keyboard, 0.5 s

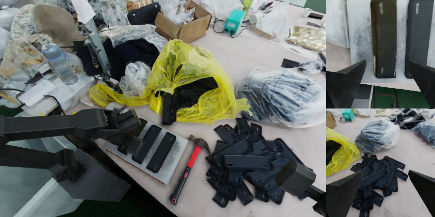R 353 391 51, 43 63 64, 83 0 -56, 86. L -153 624 226, 12 98 18, 88 -2 -48, 77. Camera 681, 0 85 52, 100 0 0

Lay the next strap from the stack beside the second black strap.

L> d1 r94 s1 z9
